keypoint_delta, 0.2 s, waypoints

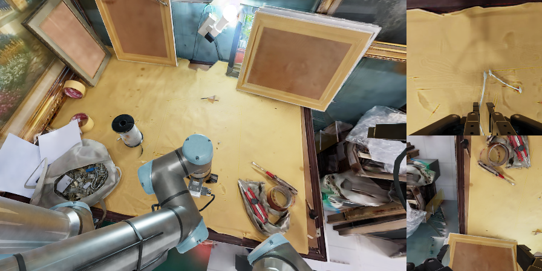R 392 346 182, 5 88 48, -99 -1 13, 88. L -13 730 184, -1 100 0, -98 0 22, 13. Camera 776, 0 89 46, 100 0 0

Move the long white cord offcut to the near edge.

L489505425512499497487499503
